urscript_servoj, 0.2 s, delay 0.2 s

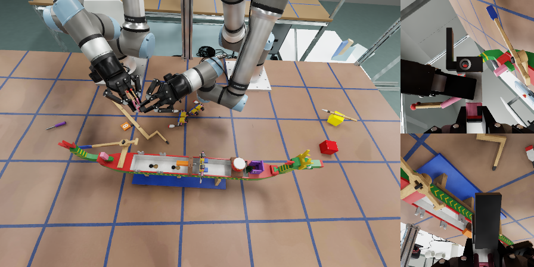R joints 78 -108 144 -156 -53 126, 439 -166 235, 52 51 -69, -76 64 -10, 24. L joints -116 -126 -124 66 63 127, 454 -136 248, 60 -80 -8, 41 40 -82, 18. Camera 816 17 706, -50 7 -86, 2 100 6
servoj([1.3555, -1.8909, 2.5072, -2.7291, -0.9166, 2.1987]) # right
rq_move(185) # right
servoj([-2.0330, -2.2038, -2.1715, 1.1509, 1.0978, 2.2126]) # left
rq_move(202) # left

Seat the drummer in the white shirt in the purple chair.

rq_move(117) # right
rq_move(255) # left
